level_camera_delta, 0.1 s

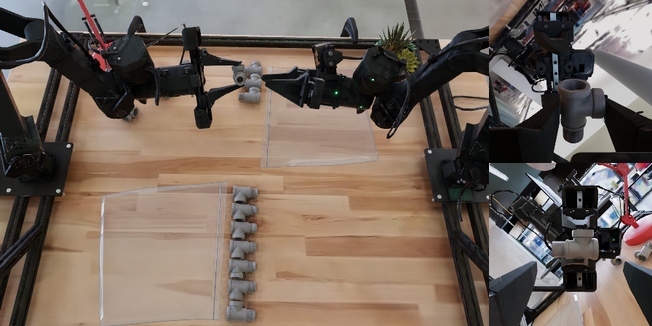R 56 566 411, -99 -10 8, -2 71 70, 73. L -7 559 421, 99 -10 6, -11 -70 71, 35. Camera 749, 1 92 39, 100 -1 0

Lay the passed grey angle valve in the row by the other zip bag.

R498499499500501500501 L503499502500500500465
